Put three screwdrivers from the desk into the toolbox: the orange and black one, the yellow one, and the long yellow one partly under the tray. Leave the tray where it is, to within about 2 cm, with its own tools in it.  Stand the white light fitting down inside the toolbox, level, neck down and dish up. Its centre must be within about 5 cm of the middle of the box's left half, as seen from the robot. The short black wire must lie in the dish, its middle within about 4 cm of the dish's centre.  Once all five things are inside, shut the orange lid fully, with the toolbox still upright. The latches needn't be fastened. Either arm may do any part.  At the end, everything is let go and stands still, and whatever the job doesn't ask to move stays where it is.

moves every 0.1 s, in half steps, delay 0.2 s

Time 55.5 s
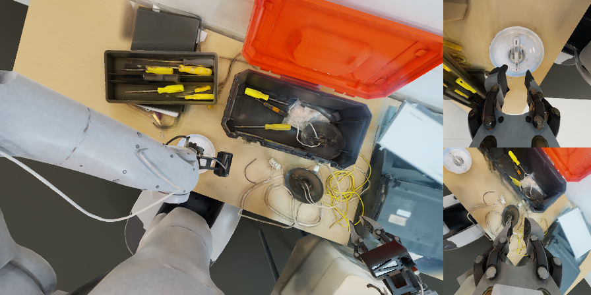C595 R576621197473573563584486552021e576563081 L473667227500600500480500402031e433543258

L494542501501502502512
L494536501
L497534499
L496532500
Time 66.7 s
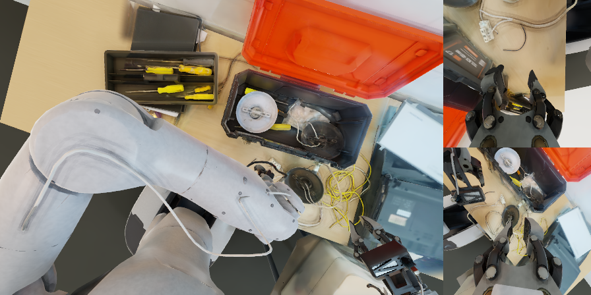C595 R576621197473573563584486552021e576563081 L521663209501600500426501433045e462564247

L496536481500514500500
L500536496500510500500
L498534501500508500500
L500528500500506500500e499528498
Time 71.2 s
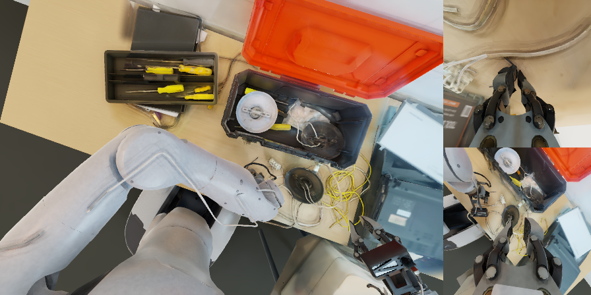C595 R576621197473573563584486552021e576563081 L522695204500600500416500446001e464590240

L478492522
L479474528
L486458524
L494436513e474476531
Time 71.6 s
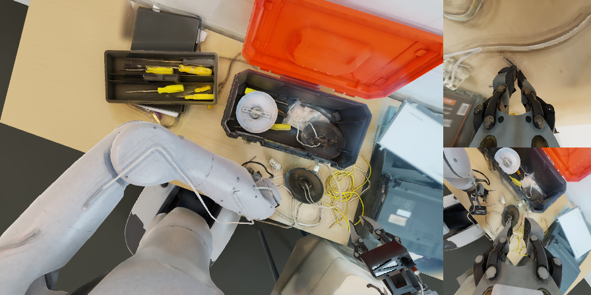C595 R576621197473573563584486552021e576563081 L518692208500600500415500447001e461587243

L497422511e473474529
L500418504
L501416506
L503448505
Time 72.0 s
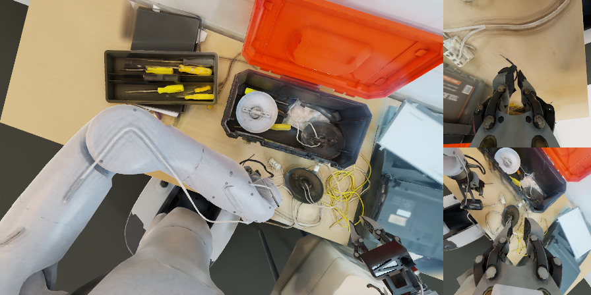C595 R576621197473573563584486552021e576563081 L516679209499600500415499447001e458583247

L505480504
hold
hold
L501452502500486500500
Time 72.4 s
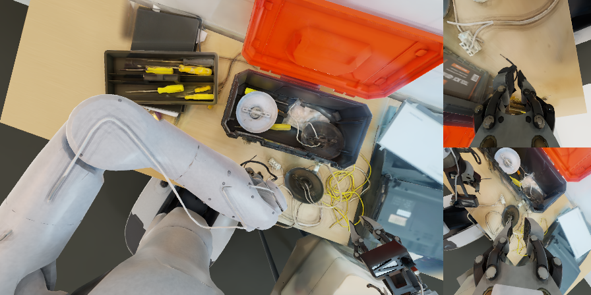C595 R576621197473573563584486552021e576563081 L516673210500600500415500447001e456578250

L501406502500472500500
L513402523500468496500
L516422544501466497500
L518458564502468499500e486452512
L523480570501474497500e492458507
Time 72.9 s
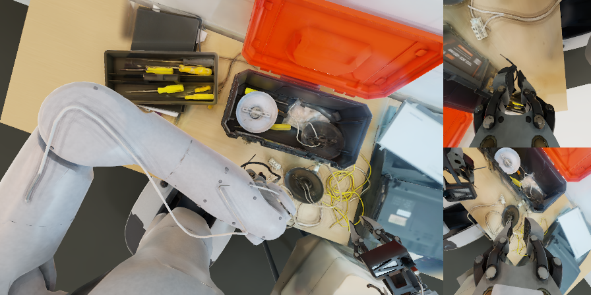C595 R576621197473573563584486552021e576563081 L517656215500600500431500427001e453571253

L518494580502476499500
L516496576500478500500
L518498572500478500500
L519500574500476500500e502488499
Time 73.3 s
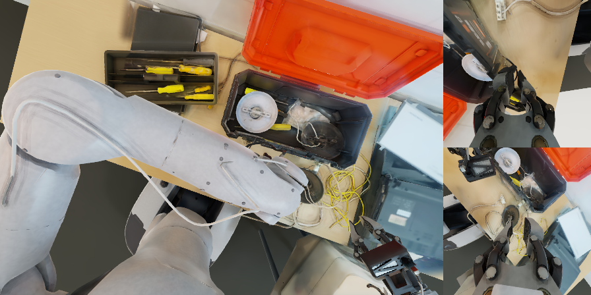C595 R576621197473573563584486552021e576563081 L521654227500600500443500418001e451566254

L513500548500484500500e505482497
L512500553503484501500
L516500557500482500500
L519500574502478499500
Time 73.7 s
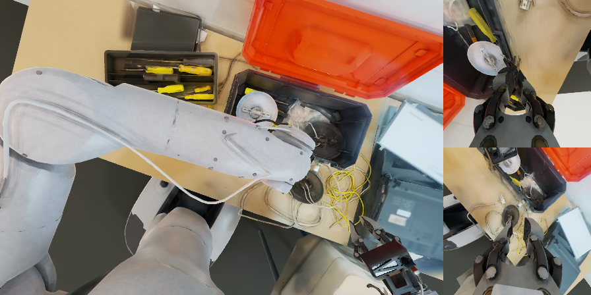C595 R576621197473573563584486552021e576563081 L524654241500600500456500410001e451565254

L511502547500486500500
L511516540500484500500
L514528549498478501500e521514488
L511526544500480500500e519510489
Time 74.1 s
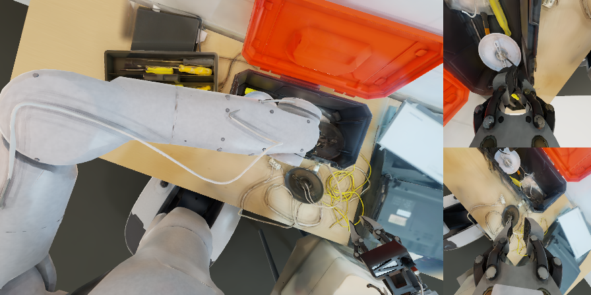C595 R576621197473573563584486552021e576563081 L526655251501600501466501406001e452566253

L506542527501490502500
L504562511
L501560506500498500500
L499550503
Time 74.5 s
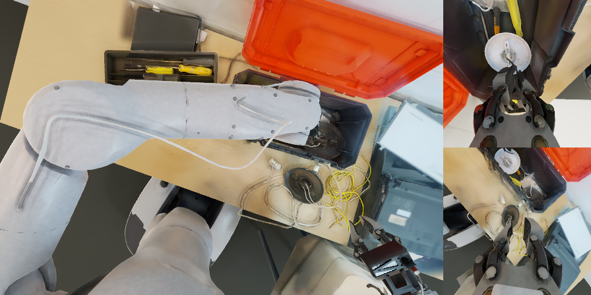C595 R576621197473573563584486552021e576563081 L528663257500600500474500403001e455569252

L500546500500498500500
L499544498
L499530498
L499524498
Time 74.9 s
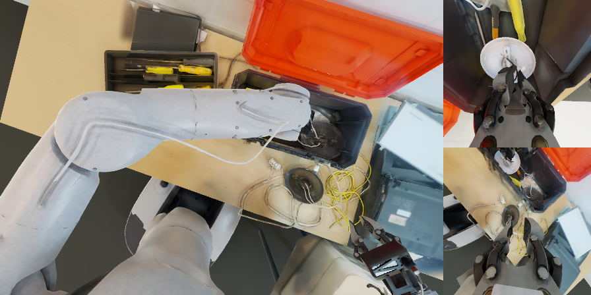C595 R576621197473573563584486552021e576563081 L528672258501600500476500403001e457575250

L500522500501498502500
L499522498
L501518497
L499514498
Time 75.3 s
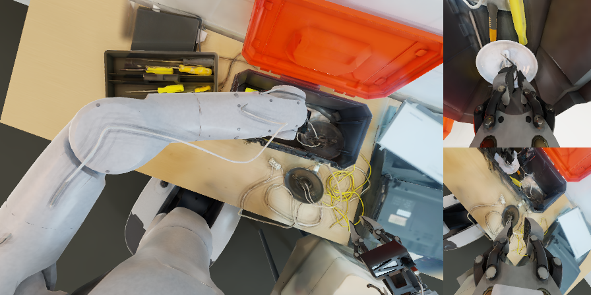C595 R576621197473573563584486552021e576563081 L528676258500600500477500403001e458578248

L499512498
L499512498
L502514499
L502512499
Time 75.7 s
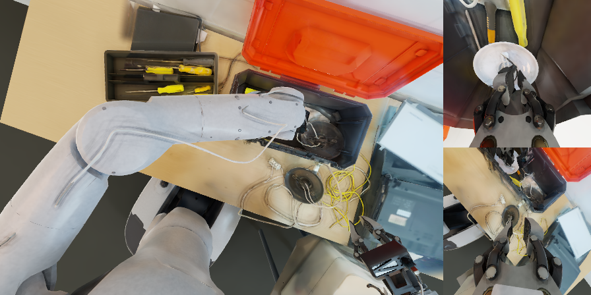C595 R576621197473573563584486552021e576563081 L528678258500600501477501403001e459579247

L501506497
hold
hold
hold
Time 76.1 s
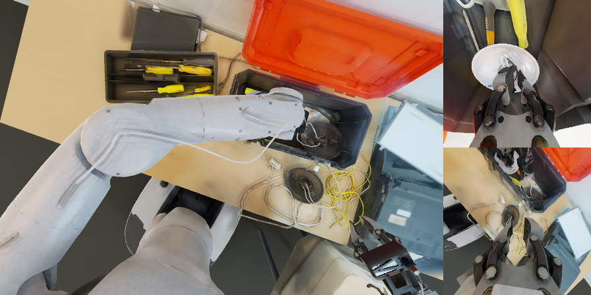C595 R576621197473573563584486552021e576563081 L528680258500600500477500403001e459580247

L499502498500500500520
L499502498500500500520
L500502500500500500515
hold
hold
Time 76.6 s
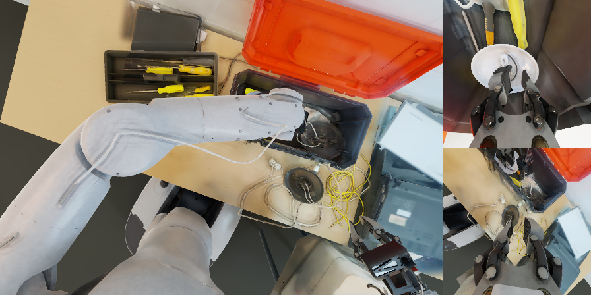C595 R576621197473573563584486552021e576563081 L528680258500600501477501403019e459580247

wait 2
L502454499500498491500
L502408499499496482500
L504382507500494475500
L503384505500494475500
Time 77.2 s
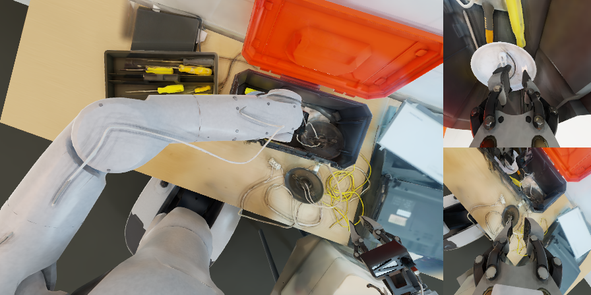C595 R576621197473573563584486552021e576563081 L528672257505600500479502402020e454576251

L493402508498494476500e420468536
L488416516498494476500e416482529
L477438524499492470500
L473448529499492466500
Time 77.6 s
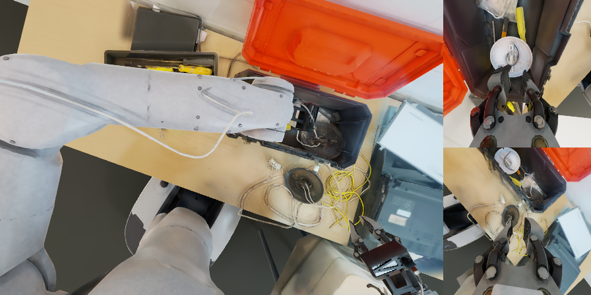C595 R576621197473573563584486552021e576563081 L527653259522598500484504401020e438567259

L462462535498490464500
L460470539500488463500
L453480538498488464500
L451486539498490464500
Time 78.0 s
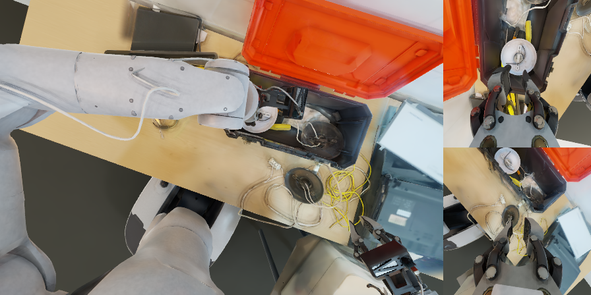C595 R576621197473573563584486552021e576563081 L521645266546589503491507401020e417567262

L450488542499490466500e395530477
L450488542497488467500e404530472
L450488542496488465500
L449490545498488464500
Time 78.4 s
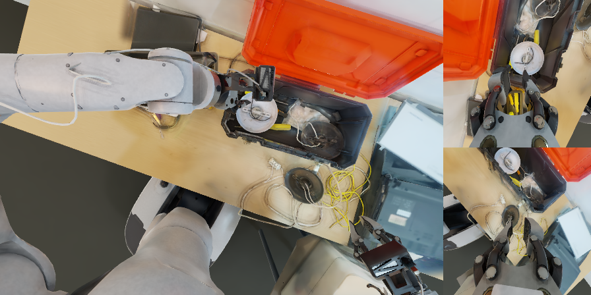C595 R576621197473573563584486552021e576563081 L513642274567574506500507400020e396570258

L449490545499488466500
L449490543499490466500
L450492546499490466500
L451494551499488466500
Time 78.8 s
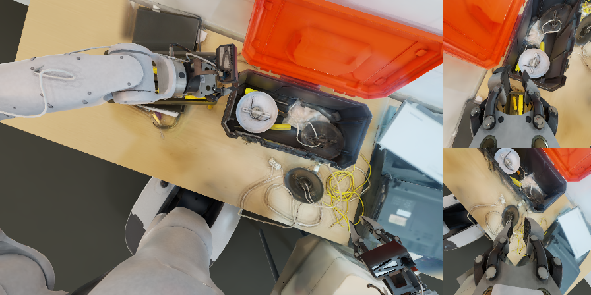C595 R576621197473573563584486552021e576563081 L504639282584553510508505400020e383573253

L457496554497488467500
L461498557497488467500
L476502567499488466500e508536498
L491506565499490470500e521544504
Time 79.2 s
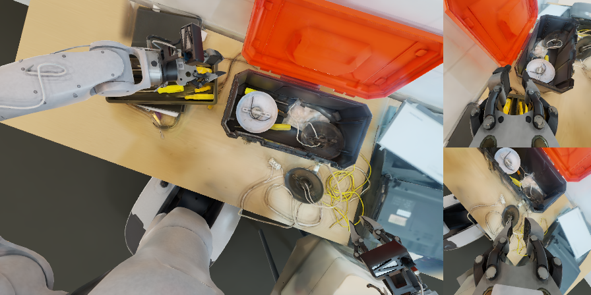C595 R576621197473573563584486552021e576563081 L497636292594529516516501401020e379576249

L500504544499492482500
L506502535499494487500
L513498534499496487500
L514500533500496488500
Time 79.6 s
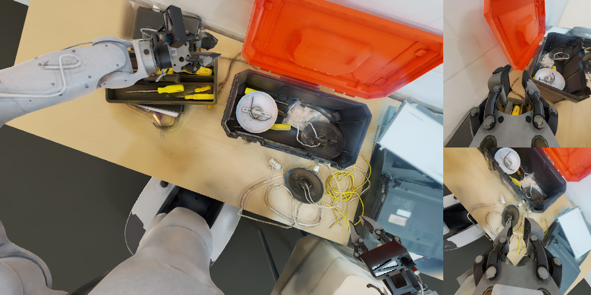C595 R576621197473573563584486552021e576563081 L496636302597514521521498402020e382582250

L511498528500496491500
L508498523499498494500
L506496519499498494500
L505496518502498495500
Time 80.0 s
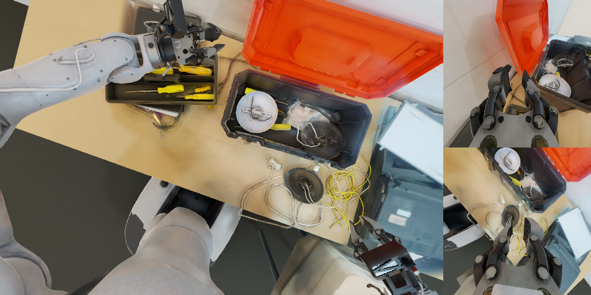C595 R576621197473573563584486552021e576563081 L498637307597508522523496403020e386586251

L505498513502498495500
L505498513
L505498513500498496500
L505496513
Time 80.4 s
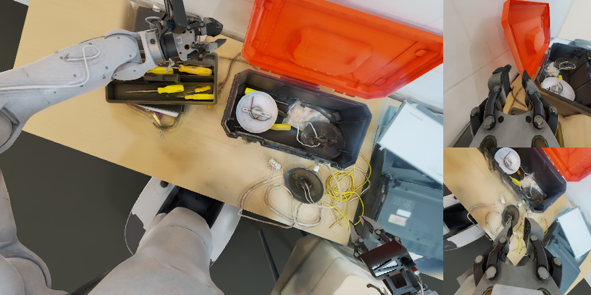C595 R576621197473573563584486552021e576563081 L499637310597505523524495403020e389587252

L502498508
L500496504
L499496503
L499496503
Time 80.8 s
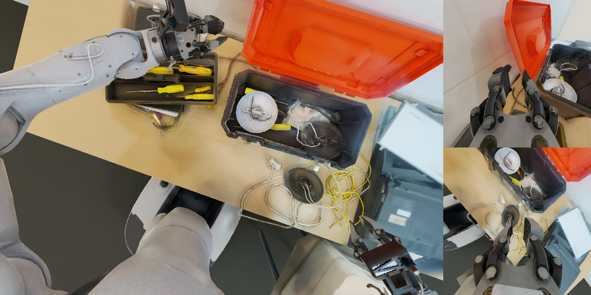C595 R576621197473573563584486552021e576563081 L499637311597504524524495403020e390588252

hold
hold
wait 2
L514500504499500498535
L526500506500500500535
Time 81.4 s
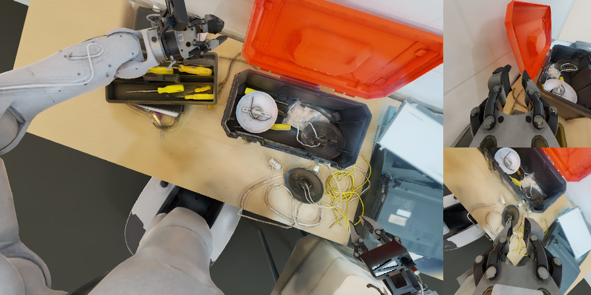C595 R576621197473573563584486552021e576563081 L500637311597504524524495403020e391588253

L535500505500500500523
L536496507500500500505
L548496512
L562496516
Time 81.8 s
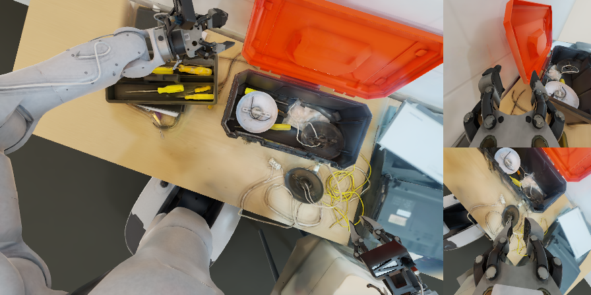C595 R576621197473573563584486552021e576563081 L506637313597504524524494403054e397590254

L571496515
L570496513
L568496514
L568496514
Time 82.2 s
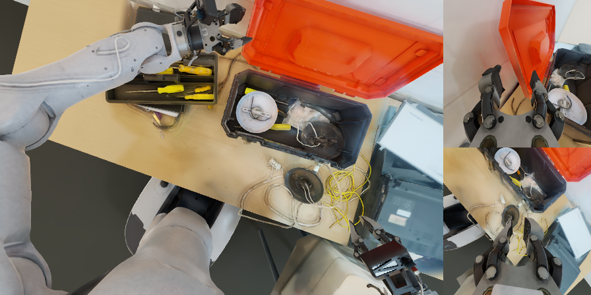C595 R576621197473573563584486552021e576563081 L517637315597504524524494403054e405592255

L540490502e527512499
L510484490e487502498
L490478478499500503500
L489476469
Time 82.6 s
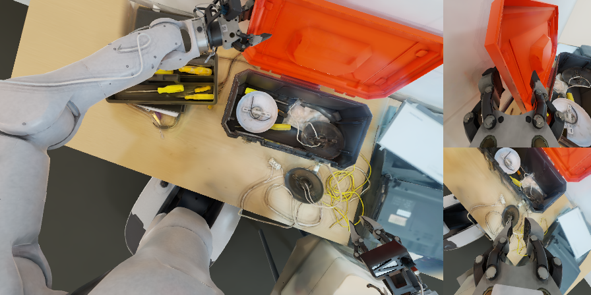C595 R576621197473573563584486552021e576563081 L526635316597504524525494403054e411594255

L488472463510502506500
L490472462521504509500
L488476459527506510500
L490480458529504511500
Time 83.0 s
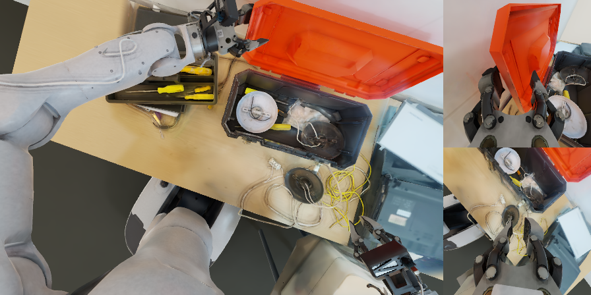C595 R576621197473573563584486552021e576563081 L522631309597507525525505403054e401590255

L490484455530504513500
L489484453530506513500
L489486451529508511500e466490492
L489490451529506511500e466492489
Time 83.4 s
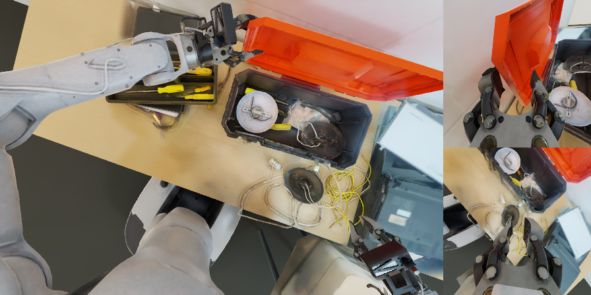C595 R576621197473573563584486552021e576563081 L519628302596511525521528406054e394586255

L489494451529504511500
L488498450529506511500
L488502450529508511500
L488504450529508511500
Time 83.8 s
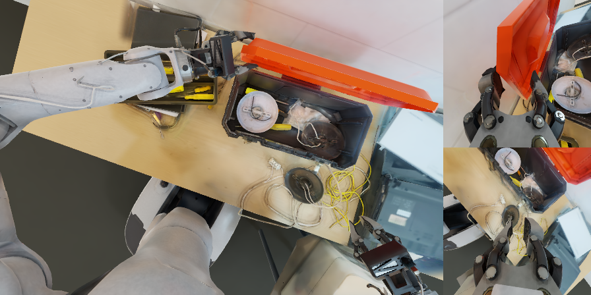C595 R576621197473573563584486552021e576563081 L516627294596513525516547413054e389584253

L488506450529506511500
L485510453528506514500
L483512454528506514500
L484512456529506511500
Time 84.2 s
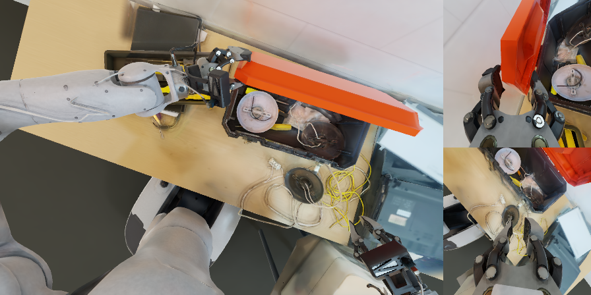C595 R576621197473573563584486552021e576563081 L514628285596516524508566425054e385581252

L483520454529506511500
L484522456530506513500
L484526456528508514500
L485526458527508512500e487508489
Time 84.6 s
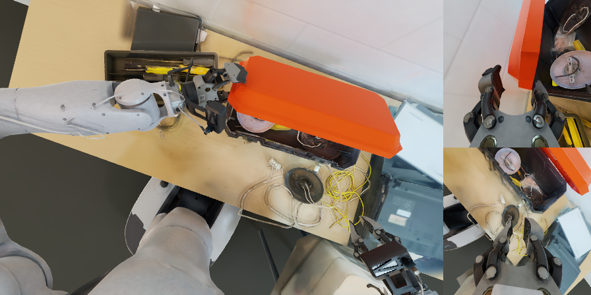C595 R576621197473573563584486552021e576563081 L511632276595519524499581441054e382580251

L485528462529506511500e490512490
L485532462529506511500
L485536462527508512500
L484542463527508512500
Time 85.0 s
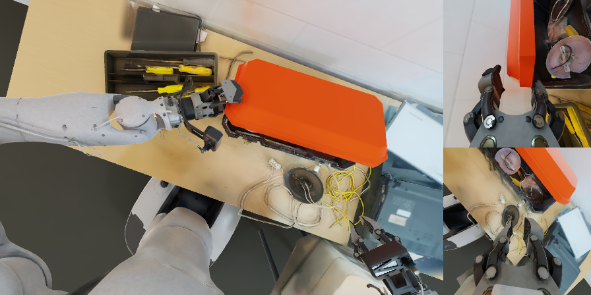C595 R576621197473573563584486552021e576563081 L508637269595522523489591461054e380581249

L488536470524506510500
L492530474517506506500
L497526479516506507500
L496528481516504507500
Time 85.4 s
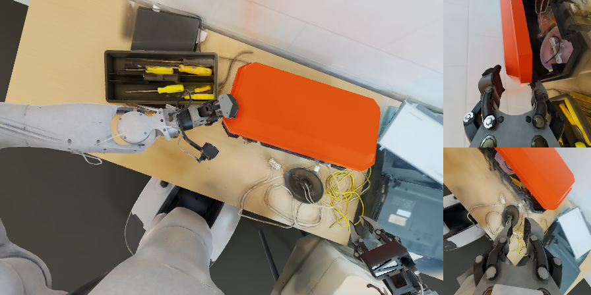C595 R576621197473573563584486552021e576563081 L506644263594524523481596478054e380583249

L489520485509502504500
L482514489
L477510492
L475510493
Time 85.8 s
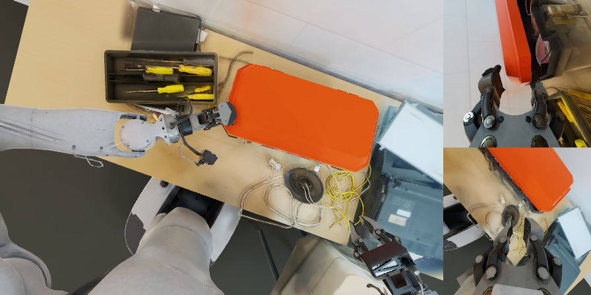C595 R576621197473573563584486552021e576563081 L504648260594526523477596485054e380584249

L470508492
L466504489
L458500487
L453496485
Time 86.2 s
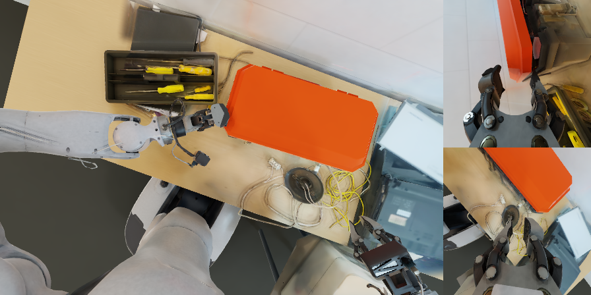C595 R576621197473573563584486552021e576563081 L498649259594525523478596485054e376582246

L444484486
L438472484
L455478489
L463462491
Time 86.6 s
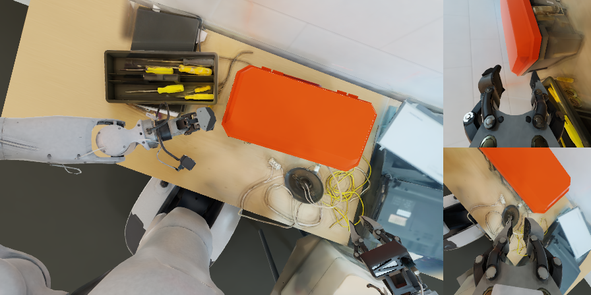C595 R576621197473573563584486552021e576563081 L487645256594526523477596485054e368575241

L461438488
L457422492
L462416494
L478446498
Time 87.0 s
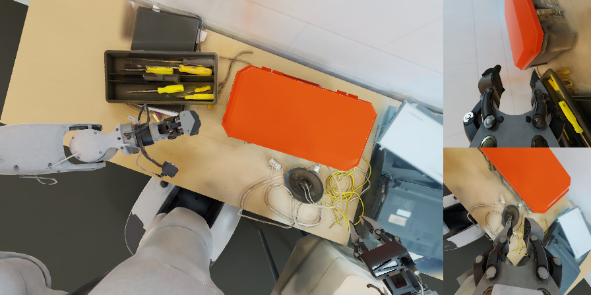C595 R576621197473573563584486552021e576563081 L479634254594526522477596484054e360567233

L495478503
hold
hold
hold
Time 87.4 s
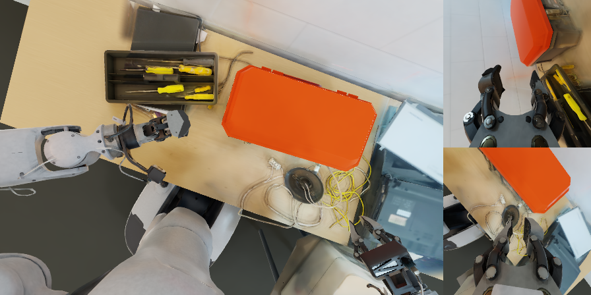C595 R576621197473573563584486552021e576563081 L477629254594526523477596485054e356563227

hold
hold
hold
hold
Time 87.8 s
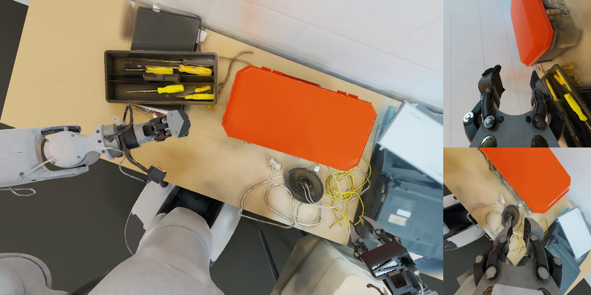C595 R576621197473573563584486552021e576563081 L477629254594526523477596485054e356563227

hold
hold
hold
hold
